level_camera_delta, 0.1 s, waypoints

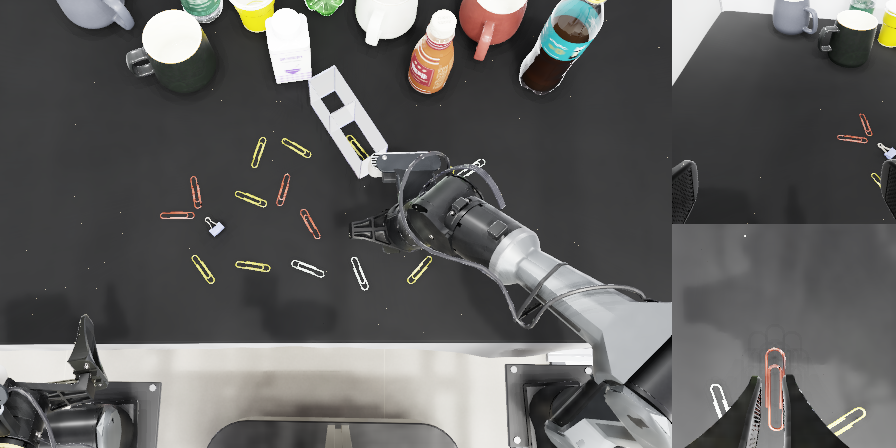R 78 840 193, -17 98 13, 98 16 10, 9. L -321 691 45, -9 51 86, 99 -3 12, 99. Camera 893, 0 97 24, 100 0 0

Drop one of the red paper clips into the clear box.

R489448532502490501495 L500500500
